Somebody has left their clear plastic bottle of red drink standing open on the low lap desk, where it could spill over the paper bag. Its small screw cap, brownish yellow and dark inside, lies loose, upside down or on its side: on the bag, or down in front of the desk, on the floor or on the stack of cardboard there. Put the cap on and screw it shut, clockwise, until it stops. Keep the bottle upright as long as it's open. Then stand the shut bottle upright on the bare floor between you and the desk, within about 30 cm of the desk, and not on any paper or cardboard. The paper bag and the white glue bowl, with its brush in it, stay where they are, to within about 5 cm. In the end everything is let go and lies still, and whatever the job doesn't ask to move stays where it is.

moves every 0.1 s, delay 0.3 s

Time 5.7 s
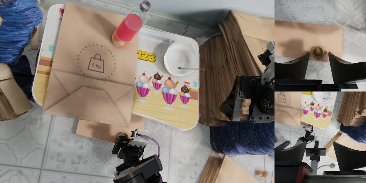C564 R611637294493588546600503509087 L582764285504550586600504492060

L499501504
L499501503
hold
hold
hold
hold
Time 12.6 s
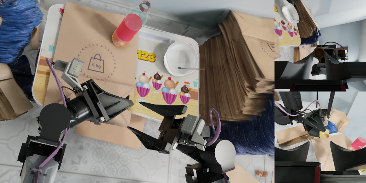C564 R554658284408490538539492592067 L550656291583496555509402480034

R492486514505503501500
R491486513506503501500
R493486512506503501500
R494486512506503501500
R495485512506503501500
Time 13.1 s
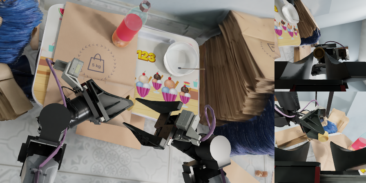C564 R551658286409491540540493591067 L550656291583496555509402480034

R496485511506502501500
R497485510506502501500
R497486509506502501500
R497486509506502501500
R497486509506502501500
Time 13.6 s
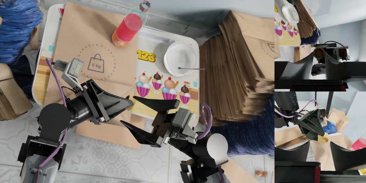C564 R549658288409491540541492591067 L550656291583496555509402480034

R498489507505502501500
R499494504503501500500
R500497502
hold
hold
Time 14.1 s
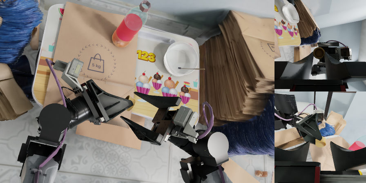C564 R549655289409488541542488590067 L550656291583496555509402480034

hold
R500501500499500500460
R500501500499500500460
R500501500499500500460
R500501499499500500466
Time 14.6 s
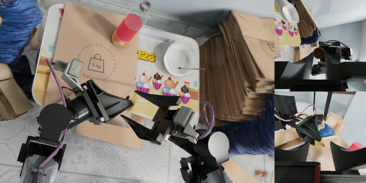C564 R549654290410488541542487590058 L550656291583496555509402480034

R500501499499500500467
R500501499500500500467
hold
hold
hold
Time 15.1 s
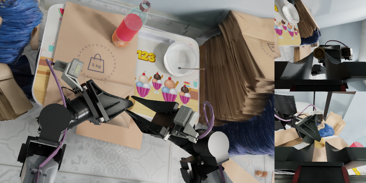C564 R549654290410488541543487590034 L550656291583496555509402480034

hold
R500500500 L500500500500500500540
L500500500500500500540
R511500496500500497490 L491503497501499502540
R523500493500501495490 L481506494502498504516
R528493492503502492490 L478513502506496510511
R527491491504501488490 L481521511509495516500
R522488493505500486490 L492526522512495520500
R520477496509499485490 L498524531516494522500
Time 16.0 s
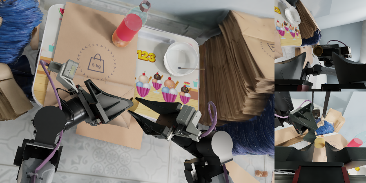C564 R553655290411494544545490589034 L546656291582497558511403479085

R519474497511499484490 L503522541517493523500
R520475499511500483490 L504524546516492523500
R522474500511500481490 L506525546516492524500
R524474501511501480490 L506526547516491524500
R528472503512502477490 L506526547515490524500
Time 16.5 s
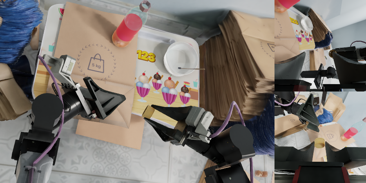C564 R562655286413516547546488588034 L544666299577507563535412468087

R532473505512503474490 L505527548515490524500
R537473507511504470490 L504527548514490525500
R540475508510504467490 L503528548514490525500
R543475509510504465490 L504527547514489525500
R546477509508505463490 L504528547514489524500
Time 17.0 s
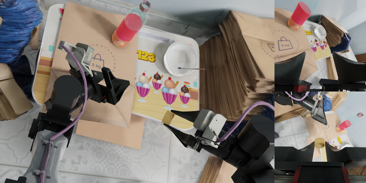C564 R573649282423542548542476588034 L547675314568515572560433457087

R547479509507506462490 L504528547514489524500
R549480508506506462490 L503527547514490524500
R549481506504506462490 L503527546514490525500
R549478505504506462490 L503527546514490525500
R544479505503506466490 L503526541512490523500
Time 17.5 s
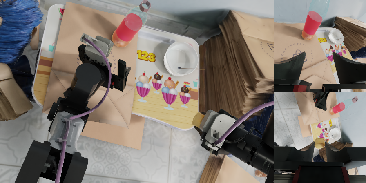C564 R589642281452571552532459585034 L550685330555519581580461455087

R541481505503506469490 L502525535510491521500
R532485504502505475490 L501521527508492516500
R525488503502504481490 L501517522506494513500
R516492503501503488490 L501513514503496508500
R509495503501502493490 L501510509502498505500
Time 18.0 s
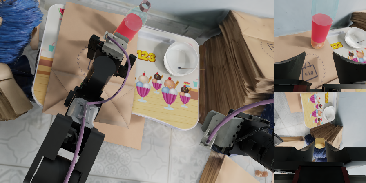C564 R605635280489584553517448584034 L552694345542517589591492459087

R504497503501500497490 L502509506501499503500
R502498502 L503510505
R500499502 L504511505
R500499502 L504512505
R500499502 L504510503
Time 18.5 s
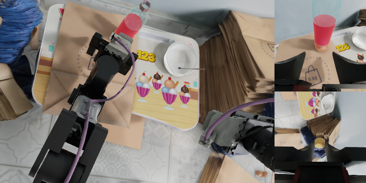C564 R610633280502584554512446583034 L551695348537515592593502462087

R500499502 L503505501
L502500501
L501498501
hold
hold
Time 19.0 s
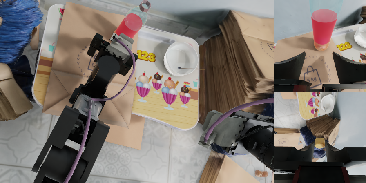C564 R610633280502584554511446583034 L552698349537517591593503462087

hold
L506499504
L511498508500501500500
L516499515
L516503519498502500500
L510505514
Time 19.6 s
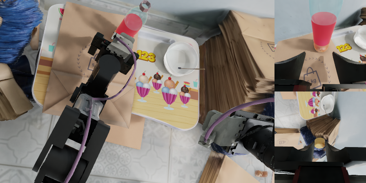C564 R610633280502584554511446583034 L553697350537515592593503462087

L507506513
L507506513
L507506514
L504507508
L504506506
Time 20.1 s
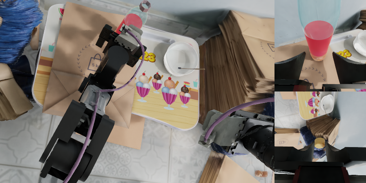C564 R610633280502584555511446583034 L559696357538515591592503461087

L504506506
L504505507
L504506507
L503506505
L503506504
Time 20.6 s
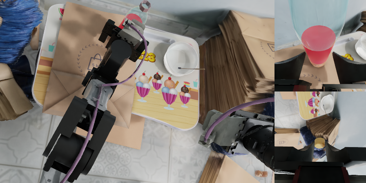C564 R610633280502584555511446583034 L560697362538515591592503461087

L503507505
L502507503
L502507501
L501506499
L501505499
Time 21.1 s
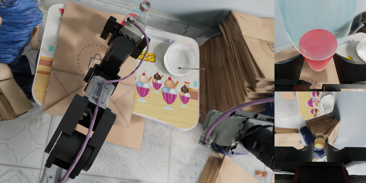C564 R610633280502584555511446583034 L562697365538515591592503461087

L500505499
L500505499
L501504499
L500503499
hold
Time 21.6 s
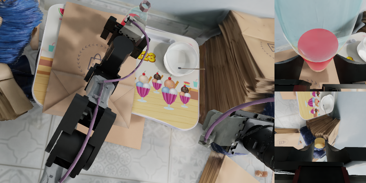C564 R610633280502584555511446583034 L562698365538516591592503461087

L500501500499500500460
L500501500500500500460
L500500500500500500460
L500499500500500500460
L500499500500500500460
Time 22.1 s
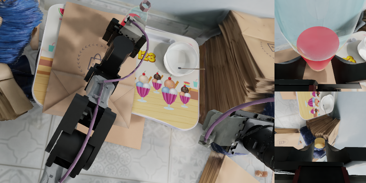C564 R610633280502584555511446583034 L562699365538517591592503461066

L500499500500500500460
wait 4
L501491498
L502484497
L507475483500501500490
L512466469501502500490
L519466450501503499490
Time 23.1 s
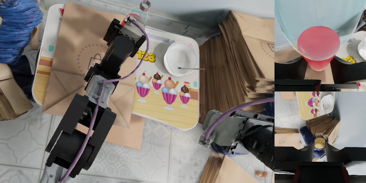C564 R610633280502584555511446583034 L562699365538517591592503461062

L524466440503504498490
L523466437505504497490
L520467438505503497490
L516468439505501497490
L515468440506500497490
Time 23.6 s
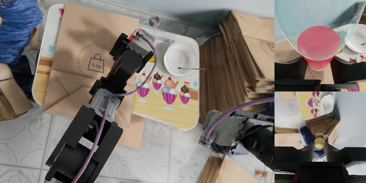C564 R610633280502584555511446583034 L568698348543523587589503455062

L515469440506500496490
L514472440505500496490
L513474440504500496490
L512475441504500496490
L512474441505499495490
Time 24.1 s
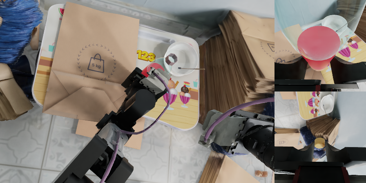C564 R610633280502584555511446583034 L578696321550523584585504448062

L511475442505499495490
R495508499496498499490 L510479442504499495490
R490517497491496499490 L509483443503498495490
R482531494484493497490 L506499453503497495490
R476543490478491496490 L503513463503496495490
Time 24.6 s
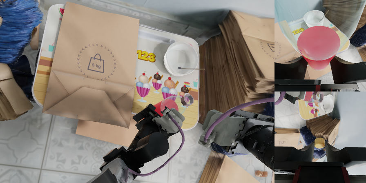C564 R610633280502584555511446583034 L588694294556522580581505441062

R473552488474490496490 L495534483502495497490
R472555487473491496490 L488560494499494502490
R471554485472490497490 L484563500498495504490
R470554482472490497490 L485553501499496503490
R473549482474492498490 L488533501500497501490
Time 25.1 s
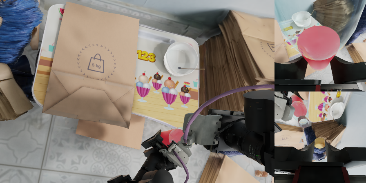C564 R603644280501593537499463593034 L595699277560514579579502439062

R476544482476493498490 L489523502500497500490
R482534484481495499490 L492508503501497499490
R486527485484496499490 L494500503501497499490
R491518486489497500490 L495494503501497498490
R495513487492498500490 L495493504501497498490
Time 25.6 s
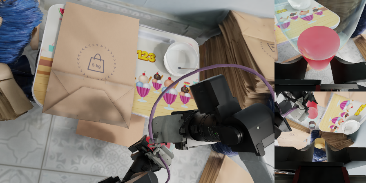C564 R593660278503600508486492599034 L592719276558518579580505440062

R497510488493499500490 L495493504501497498490
R498509488494499500490 L495493504501497498490
R498509489494499500490 L496493503501497498490
R498509489494499499490 L497494502
R499507491495499500490 L497496501
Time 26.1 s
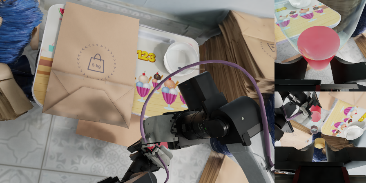C564 R591663277502600502484498599034 L591719276558518579580505440062

R500504494497500500490 L498496500
R500503496 L499497499
R500501498 L500497499
L501496500
L501496500
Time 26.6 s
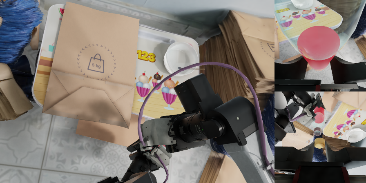C564 R590665274502600498483503598034 L591719277556517581582504442062

L501496500
L501496500
L501497500
hold
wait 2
R499503499
